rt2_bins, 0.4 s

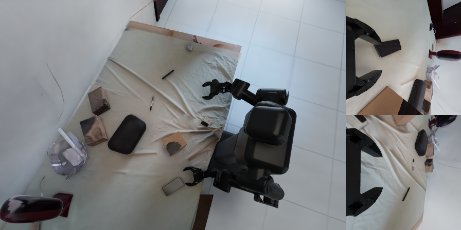R 370 -341 130, 78 20 -59, 26 -97 1, 94. L 289 327 83, 70 38 -61, 48 -88 1, 82. Camera 386 303 1449, 10 -28 -96, -94 -33 0

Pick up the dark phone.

0 128 128 128 128 128 128 0 136 162 96 128 134 194 33
